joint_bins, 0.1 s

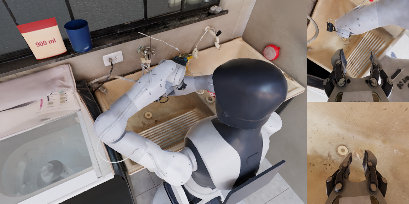R joints 5 -96 -50 -51 50 22 32, 605 9 123, 45 12 -89, 33 -94 5, 32. L joints -33 -49 -6 -112 -29 22 -72, 354 18 508, 35 -40 -85, -79 -62 -3, 74. Camera -223 436 1261, 56 -28 -78, -44 -90 0

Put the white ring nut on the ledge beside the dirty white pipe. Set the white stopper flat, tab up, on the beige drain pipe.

117 120 127 136 130 130 121 51 128 128 128 128 128 128 128 150
